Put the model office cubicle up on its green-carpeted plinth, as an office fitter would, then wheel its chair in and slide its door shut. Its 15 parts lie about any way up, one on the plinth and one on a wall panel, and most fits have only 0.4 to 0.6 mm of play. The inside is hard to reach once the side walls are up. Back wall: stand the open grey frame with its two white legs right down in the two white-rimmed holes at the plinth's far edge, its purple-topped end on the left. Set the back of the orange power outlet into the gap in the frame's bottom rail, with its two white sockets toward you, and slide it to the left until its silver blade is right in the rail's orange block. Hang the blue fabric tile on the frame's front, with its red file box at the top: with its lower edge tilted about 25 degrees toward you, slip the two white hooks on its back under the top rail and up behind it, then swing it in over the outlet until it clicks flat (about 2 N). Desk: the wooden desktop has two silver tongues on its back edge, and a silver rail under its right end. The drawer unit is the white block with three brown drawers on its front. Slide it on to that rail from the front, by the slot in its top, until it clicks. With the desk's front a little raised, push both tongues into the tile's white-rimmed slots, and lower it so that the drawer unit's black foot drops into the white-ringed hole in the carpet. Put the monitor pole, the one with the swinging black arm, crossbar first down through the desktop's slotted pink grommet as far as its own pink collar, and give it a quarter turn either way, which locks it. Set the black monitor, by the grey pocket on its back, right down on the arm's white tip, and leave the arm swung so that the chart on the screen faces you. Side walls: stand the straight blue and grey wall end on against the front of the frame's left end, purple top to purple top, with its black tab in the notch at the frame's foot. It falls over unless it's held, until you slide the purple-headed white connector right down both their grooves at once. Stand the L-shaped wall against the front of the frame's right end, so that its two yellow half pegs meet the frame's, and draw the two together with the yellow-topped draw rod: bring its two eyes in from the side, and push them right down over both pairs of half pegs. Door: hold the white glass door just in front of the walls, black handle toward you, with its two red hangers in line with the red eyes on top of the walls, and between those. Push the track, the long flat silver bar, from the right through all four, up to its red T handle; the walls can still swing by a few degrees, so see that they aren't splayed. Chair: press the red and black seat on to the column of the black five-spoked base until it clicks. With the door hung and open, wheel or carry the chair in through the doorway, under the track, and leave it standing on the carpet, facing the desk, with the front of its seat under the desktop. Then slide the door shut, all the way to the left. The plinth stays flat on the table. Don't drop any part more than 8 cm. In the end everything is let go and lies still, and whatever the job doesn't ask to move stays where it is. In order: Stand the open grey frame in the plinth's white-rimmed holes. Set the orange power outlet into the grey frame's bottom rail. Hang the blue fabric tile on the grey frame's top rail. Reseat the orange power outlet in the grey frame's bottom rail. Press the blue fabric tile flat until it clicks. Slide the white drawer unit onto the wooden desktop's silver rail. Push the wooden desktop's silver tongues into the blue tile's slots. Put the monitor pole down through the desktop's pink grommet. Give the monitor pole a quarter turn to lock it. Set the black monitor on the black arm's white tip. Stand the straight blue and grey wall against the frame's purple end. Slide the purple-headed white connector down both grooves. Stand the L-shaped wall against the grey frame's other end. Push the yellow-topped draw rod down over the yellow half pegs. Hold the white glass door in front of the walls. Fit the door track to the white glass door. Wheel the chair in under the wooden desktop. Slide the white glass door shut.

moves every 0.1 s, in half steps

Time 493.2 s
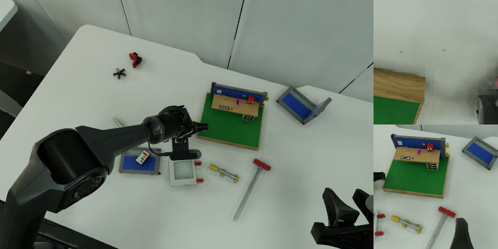C566 R564602263501565576600505494044 L494680322498595530400500494017

hold
L500500500502500499483
L500500500502500499483
L500500500500500500491
L497500497498500501491
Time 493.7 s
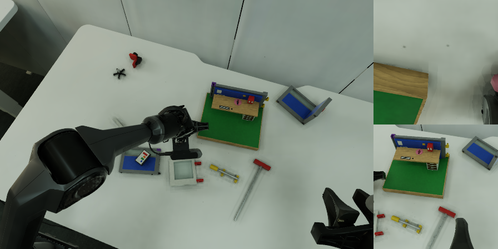C566 R564602263501565576600505494044 L494680322498595531400500494010

L497500497499502503491
L497500497
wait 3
R482496523497488490487 L501500497
R466492544493476479487 L504500499
R450490560493470471494
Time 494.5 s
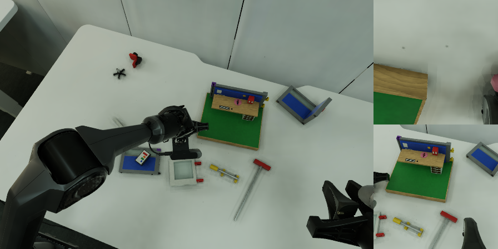C566 R561601267499566576600500501032 L494680322498595531400500494010

R445496564492468467500
R459502544492478475500
R458500540495478477500
R449504544494476475500
R455504537495480478500
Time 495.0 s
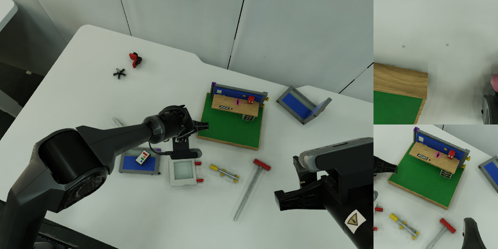C566 R551601278498570572597483520032 L494680323498595531400500494010

R450514535495478477500
R444522535493476473500
R452520528495480477500
R449528525494480475500
R444536522491478471500
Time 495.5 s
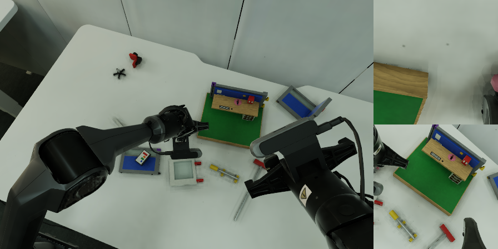C566 R541605285499573568589469535032 L494680323498595531400500494010

R451530518493482477500
R449536516494480475500
R442538516495478472500
R447532513497480476500
R445534511496480474500
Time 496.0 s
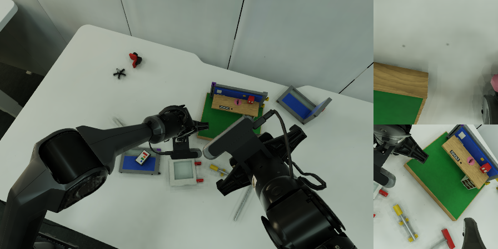C566 R530613289501576565576457549032 L494680323498595531400500494010

R438536511496478474500
R446530509498480475500
R441532506498480475500
R436534503500478473500
R444530503500480475500
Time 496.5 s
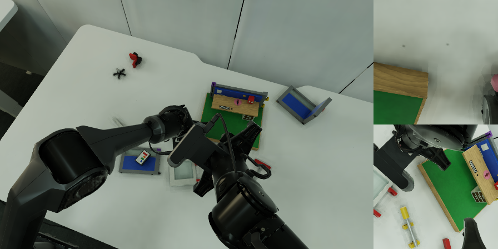C566 R518621291504577564560447560032 L494680323498595531400500494010

R439532500500478475500 L501488497
R437534499502478472500 L501476496501500497491
R441530498503480476500 L501472496
R437532495505478475500 L500466494501496497491
R460520494503486482500 L499476492
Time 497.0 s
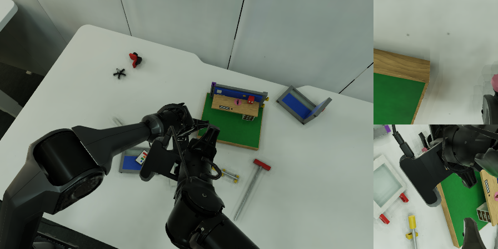C566 R506628291506576565541439568032 L495677323498595532400500493010

R480508496503492489500 L497486490
R495498497503498495500 L499490492
R499494498 L501490496
R499494498 L501492496
R499496498 L501492496
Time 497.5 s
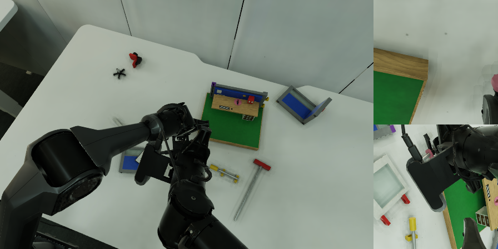C566 R504629291507576565538438568032 L494676322498595532400500493010

R499496498 L501494496
L499496496
hold
hold
hold
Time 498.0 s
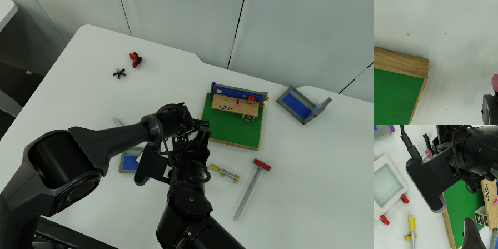C566 R504629291507575566538437568032 L494675322498595532400500492010

hold
R497516476497492490500 L508496487498488494491
R493534452494484481500 L519494475494476489491
R493540444493482477500 L523492472494474487491
R497544436492480473500 L523492467494470487491
R502546432493478471500 L525488465493466485491
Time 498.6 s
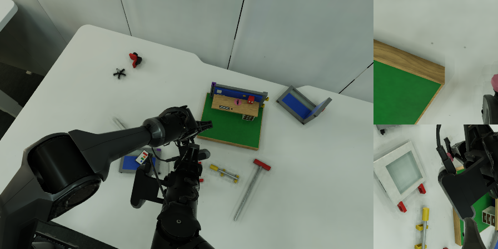C566 R502635282509576564523436573032 L498674317500596528403507477010

R505536444494480475500 L518490471494472487491
R508538441495478472500 L519490467492468488491
R511538436496474468500 L520490464490464488491
R512532446496480474500 L516494470493470490491
R516532445497478471500 L521490466493468490491
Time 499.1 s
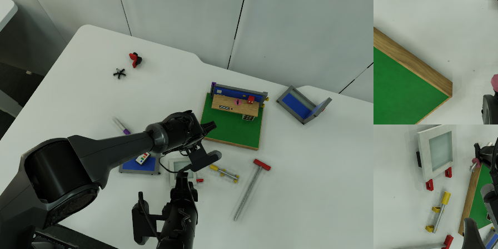C566 R502641270513576563500436577032 L501672310502597523411512455010

R521534439497474470500 L524488463490464488491
R526538429497470463500 L525486452488458487491
R530538428498468461500 L528484449487454485491
R535534432500466460500 L530482449487454485491
R538532435501466462500 L528484449485452486491
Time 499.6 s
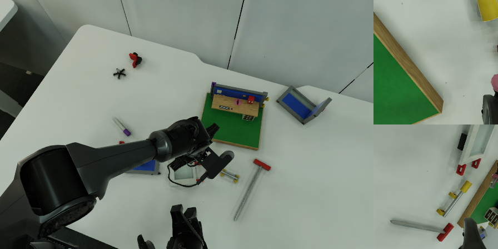C566 R506648256516573566469441574032 L507669300504599516430515430010

R542526441502466461500 L523486447484452488491
R543524444503466463500 L522486445484452490491
R545520450505466463500 L522484443482454491491
R548518453505466463500 L522484443482454491491
R537512471504478473500 L521484441483454493491
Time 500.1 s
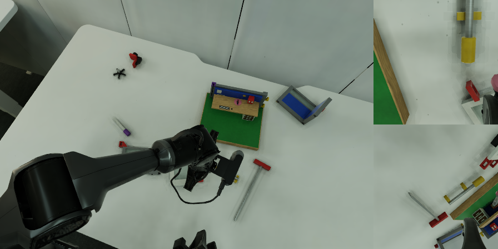C566 R513652245516568572440449562032 L511666289507599507457510410010

R524504488503488484500 L519484441481452493491
R514500498501496491500 L519482440481452493491
R512500498500498494500 L519482440482452495491
R514502498500500494500 L519480440480454496491
R513502500 L518480438480454496491
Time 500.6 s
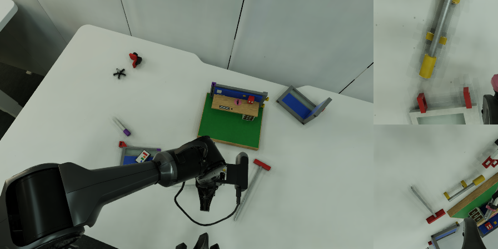C566 R514652244516567573436451559032 L515662276510599498490499401010

R512502498 L515480436479454498491
R508500499 L515480436479454500491
R506500500 L515480434477454501491
R502500499 L515478434477454501491
L512478439480456502491
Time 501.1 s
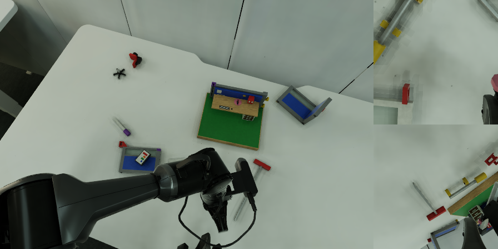C566 R515652244517566573435452559032 L518658263512598487522484404010

L510480446482462504491
L509484455484470503491
L506490473490480501491
L505490477492484501491
L504492480492486501491
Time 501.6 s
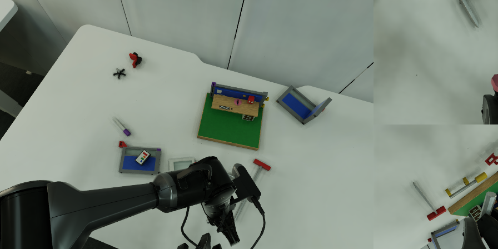C566 R515652244517566573435452559032 L520656256513597481538477410010

L504492480492488501491
L504492480492488502491
L505492482494488502491
L505492482494488502491
L505490484494490500491
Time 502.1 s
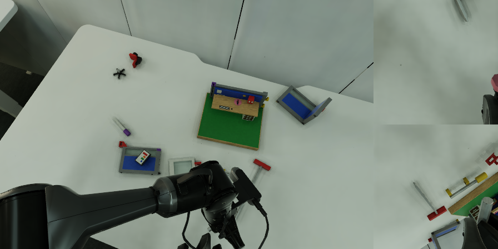C566 R515652244517566573435452559032 L520654252513596477547474416010

L505492488496492499491
L505496494
L503498497
hold
hold
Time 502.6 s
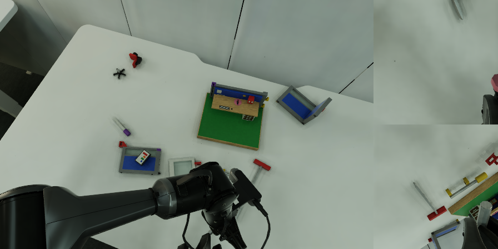C566 R515652244517566573435452559032 L520654251514596476549472418010

R501506508503500501500
R502512514505500503500
R504516518
R502520520
R499520517
R500520515
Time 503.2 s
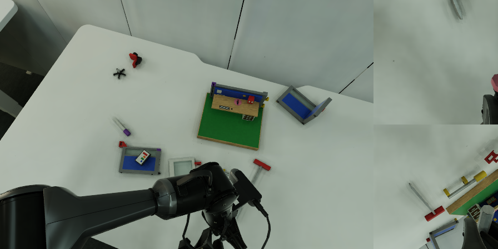C566 R516654247517564575436450558032 L520654251514596476549472418010

R500520515
R500520515
R499516511
R497514505
R499510503
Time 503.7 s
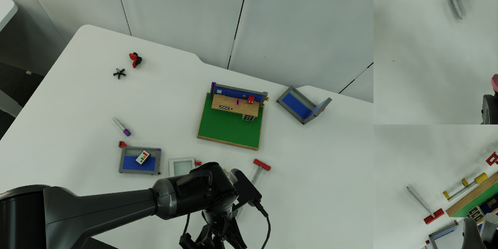C566 R516656249517564575436450558032 L520654251514596476549472418010

R498510501
R500508500
R498508501
R500508500
R500504500
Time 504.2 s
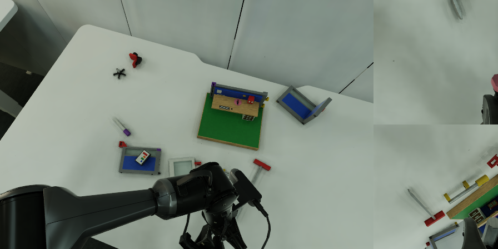C566 R516656249516565574435450558032 L520654251514596476549472418010

hold
hold
hold
R500500500500500500468
R500500500500500500468
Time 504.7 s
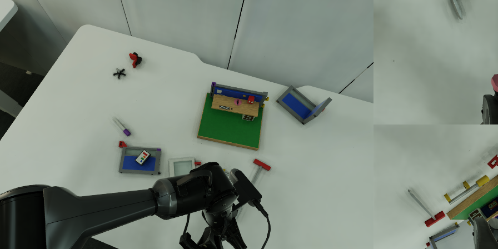C566 R516657249516565574435450558012 L520654251514596476549472418010

R500500500500500500483
R500500500500500500491
R500500500500500500491
R500500500500500500491
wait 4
L500500500500500500514
R498498501 L500500500500500500505
L497486505
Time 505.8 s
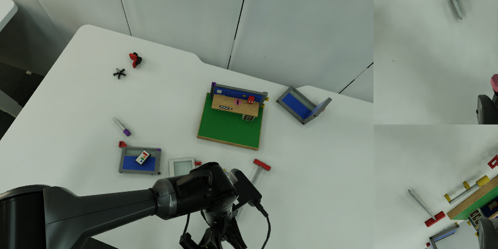C566 R516657249516565574435450558009 L520653251514596476549472418018

L496472508
L493460513
L493456517
L491456526503496497500
L489458533505492494500
